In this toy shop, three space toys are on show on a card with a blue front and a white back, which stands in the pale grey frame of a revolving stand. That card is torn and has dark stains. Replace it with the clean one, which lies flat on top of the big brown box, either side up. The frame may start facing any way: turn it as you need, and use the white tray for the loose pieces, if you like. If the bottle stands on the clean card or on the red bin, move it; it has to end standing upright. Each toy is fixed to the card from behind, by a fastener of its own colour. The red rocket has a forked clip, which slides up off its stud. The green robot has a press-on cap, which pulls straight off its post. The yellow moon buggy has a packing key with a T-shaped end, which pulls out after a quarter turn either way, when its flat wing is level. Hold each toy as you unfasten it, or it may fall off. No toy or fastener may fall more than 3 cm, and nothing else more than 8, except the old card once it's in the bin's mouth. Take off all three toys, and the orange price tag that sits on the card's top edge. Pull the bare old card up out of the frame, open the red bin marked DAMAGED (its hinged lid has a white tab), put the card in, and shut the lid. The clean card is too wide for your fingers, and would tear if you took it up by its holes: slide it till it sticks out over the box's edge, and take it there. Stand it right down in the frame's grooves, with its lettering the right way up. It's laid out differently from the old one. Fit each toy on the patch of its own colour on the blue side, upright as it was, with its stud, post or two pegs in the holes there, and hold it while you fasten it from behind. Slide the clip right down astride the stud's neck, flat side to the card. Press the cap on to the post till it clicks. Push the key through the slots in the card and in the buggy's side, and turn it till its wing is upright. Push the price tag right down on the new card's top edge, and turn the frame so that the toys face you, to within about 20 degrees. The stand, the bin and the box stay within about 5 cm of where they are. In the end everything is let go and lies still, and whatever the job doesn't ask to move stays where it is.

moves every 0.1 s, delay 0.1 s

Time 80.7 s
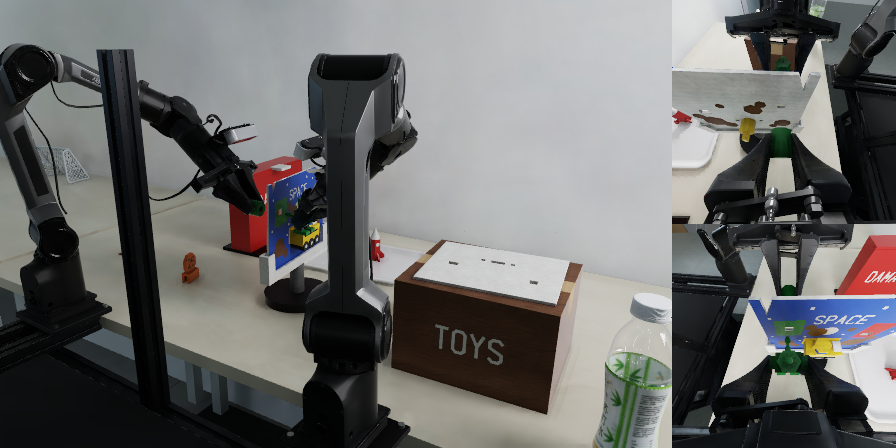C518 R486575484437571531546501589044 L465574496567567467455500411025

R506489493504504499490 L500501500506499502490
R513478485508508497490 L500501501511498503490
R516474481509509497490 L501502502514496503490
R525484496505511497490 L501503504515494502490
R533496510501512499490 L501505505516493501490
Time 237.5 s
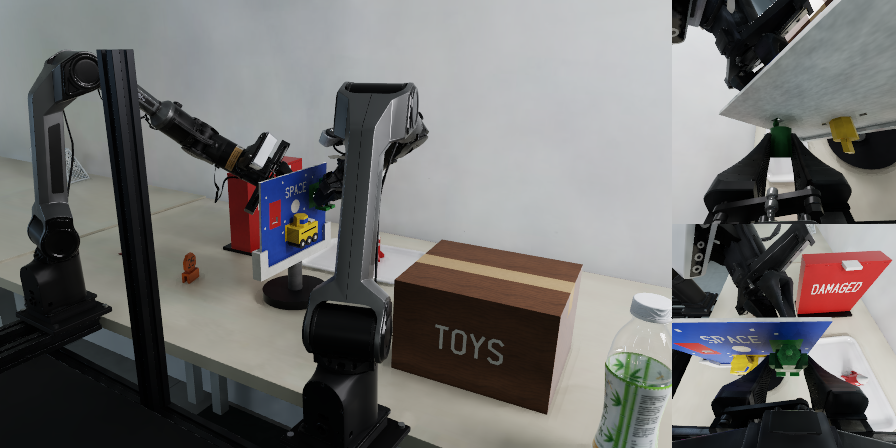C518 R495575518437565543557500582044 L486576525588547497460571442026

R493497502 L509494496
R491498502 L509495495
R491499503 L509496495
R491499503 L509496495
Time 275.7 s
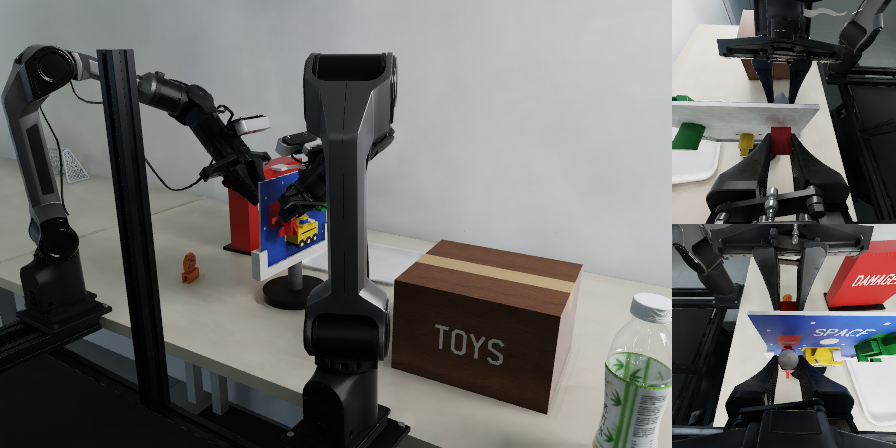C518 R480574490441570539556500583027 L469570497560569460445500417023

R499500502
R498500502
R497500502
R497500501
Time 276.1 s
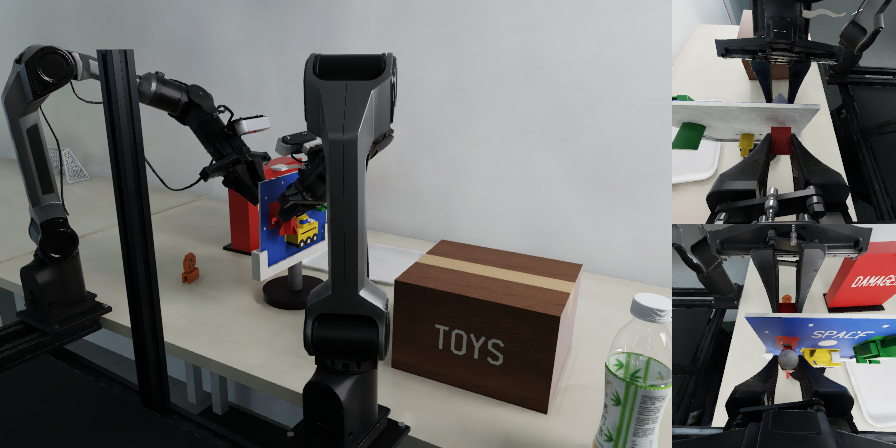C518 R480574491441570540556500583027 L469570497560569460445500417023

R497500501
R496500503
R494500504
R495500503
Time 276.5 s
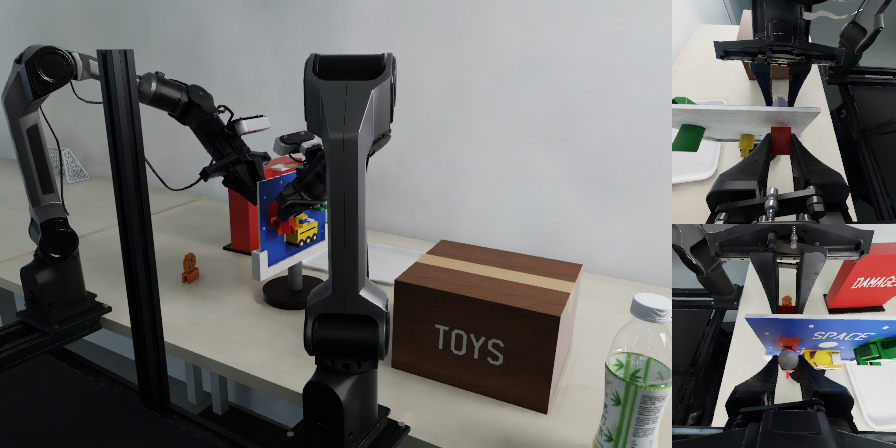C518 R479574491441570540555500583027 L469570497560569460445500417023

R494500503
R494500504
R494501504
R500500500
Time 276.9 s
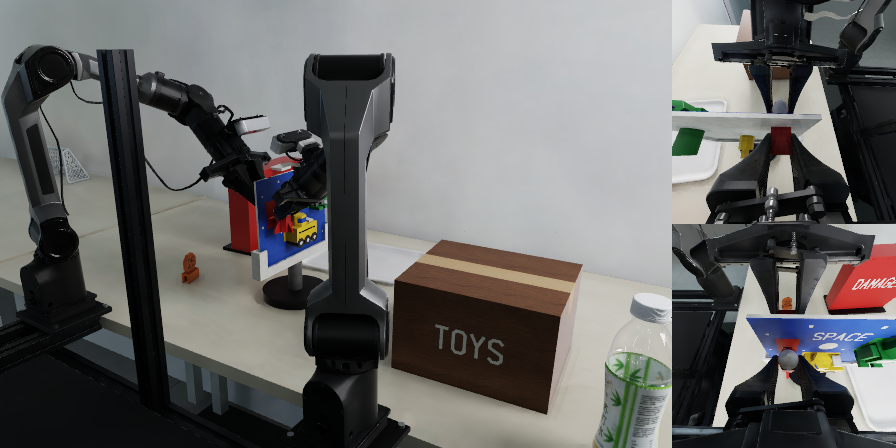C518 R477574492441570539556500583027 L469570497560569460445500417023

R500500500
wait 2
R500501499 L500501501
R500502499498499500490
R500502499
R500503499
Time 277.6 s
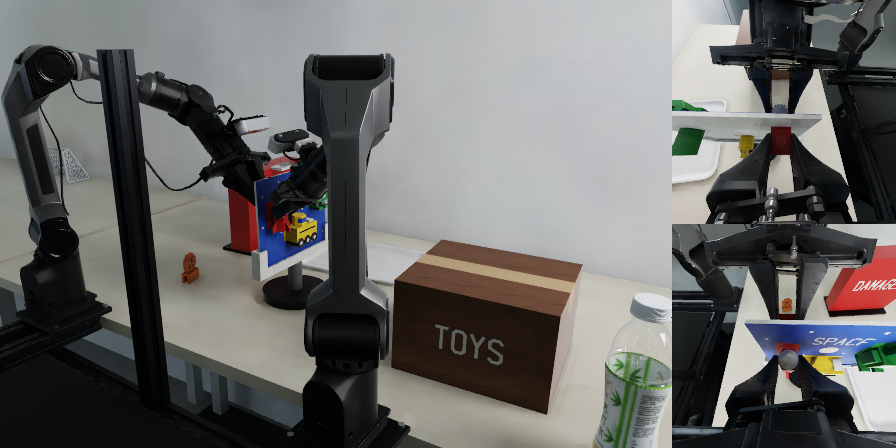C518 R476574493441570539556500583027 L469571497560569460445500417023

R500503498 L502501500
R500503497 L503501499
R500502498 L503501498
R500502498 L504501498
R500500500500500500490 L500500500
hold
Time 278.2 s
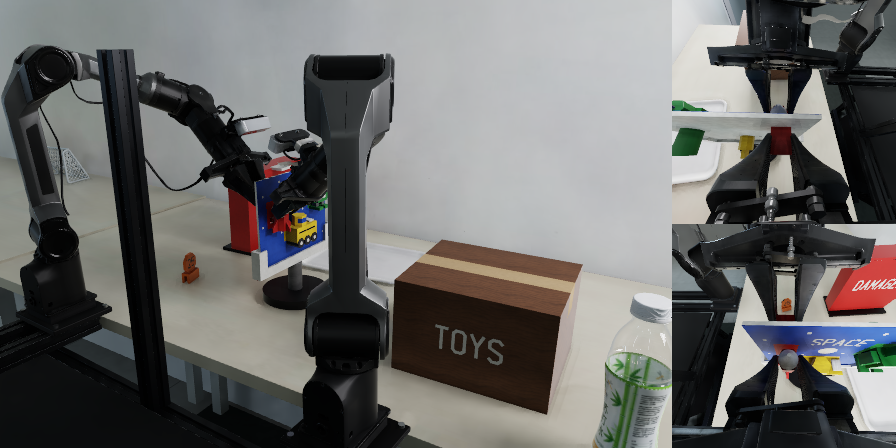C518 R476574493441570539556500583027 L469571497560569460445500417023

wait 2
R500499499
R500498499
R500498498
R500498498
R500498498
R500498498
R499498498 L502500499
R499498499 L503500499
R499499499 L504500499
L505499499
L504499499
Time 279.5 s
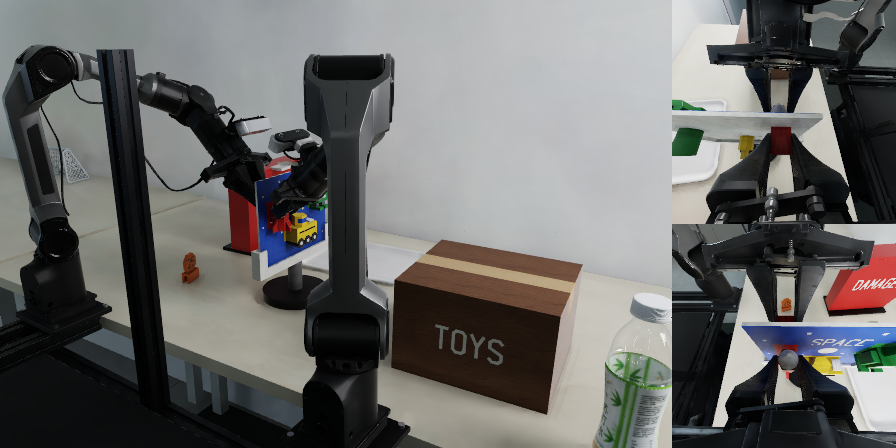C518 R477574493441570539556501583027 L469571497560569460445500417023

L503499499
L503499500
L503499500
L503499500
L503499500
L502499500
hold
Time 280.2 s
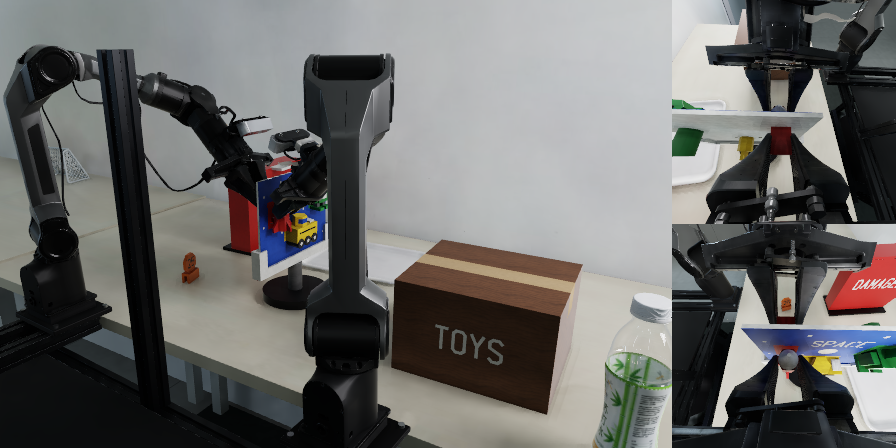C518 R477574493441571539556500583027 L470571497560569460444500417023

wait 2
R500499500 L498499501
R501499499 L496499503
L496499503
R500500498 L497499503
R499500498 L498499502
L497499502
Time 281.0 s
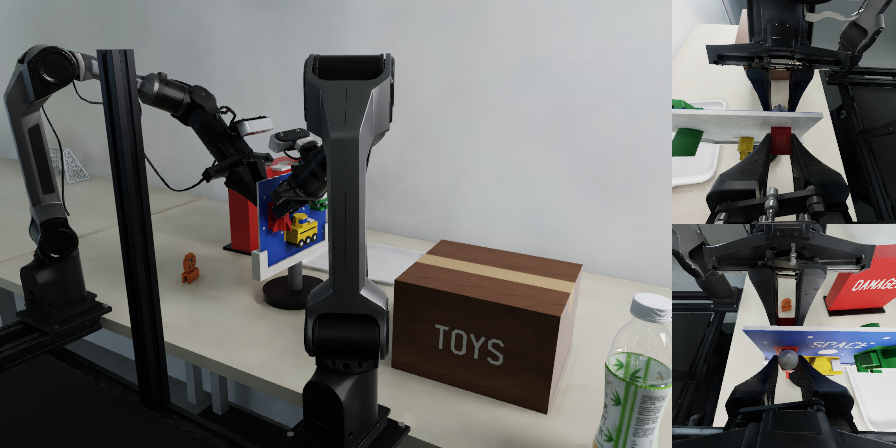C518 R477573493441570539556501583027 L470571497560569460445500417023

L497499502
L497499502
L497499501
L498500500
hold
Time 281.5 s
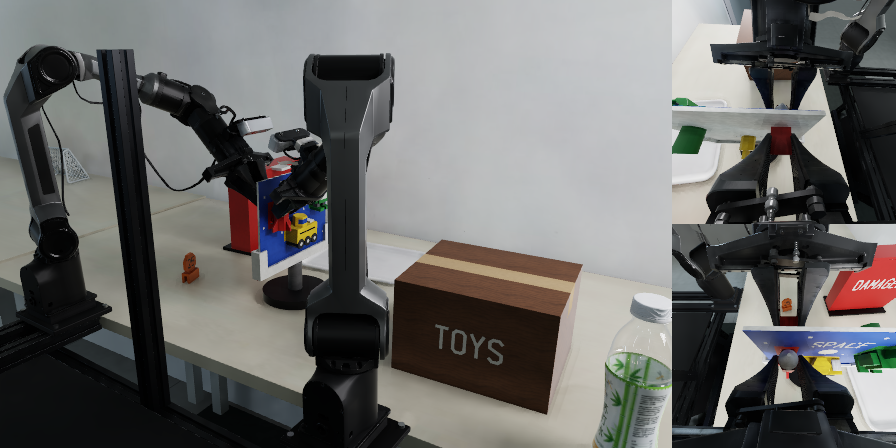C518 R477573492441570539556501583027 L470571498560569460445500416023

L498500499
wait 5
R500501500 L499501499
R499501499 L499501498
hold
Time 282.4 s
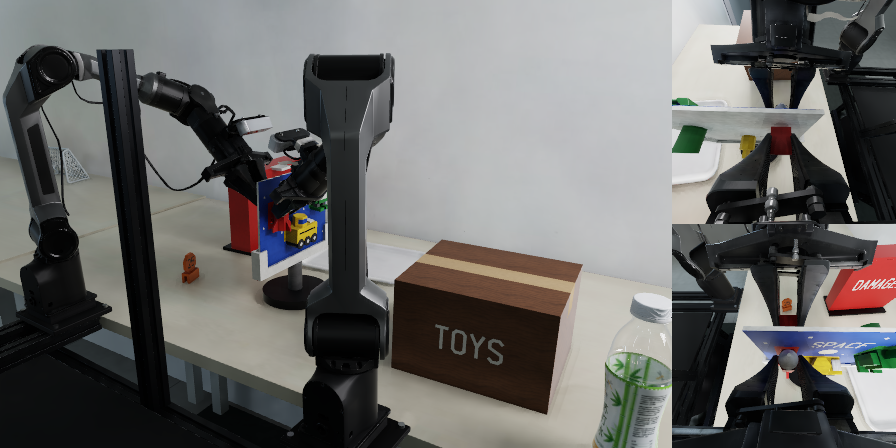C518 R477573492441570539556501583027 L469571498560569460445500417023

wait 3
R499501501
R499501501
R498500502
R497501503
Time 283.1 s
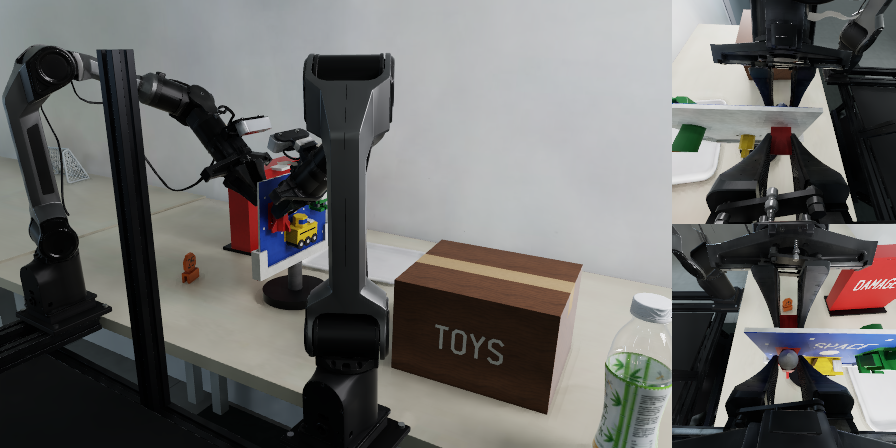C518 R476573492441570539556501583027 L469571497560569460445500417023

R498500503
R499500502
R499500502
R500501503
R500501502
R500500502
R500500502
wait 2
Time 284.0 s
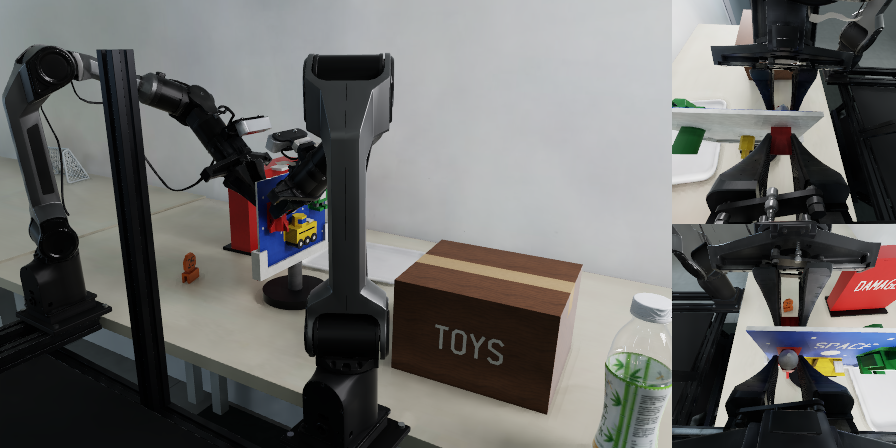C518 R475573492440570539556501583027 L469571497560569460445500417023

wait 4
L500499501
R500501501
L501499500
L502499499
L502499498
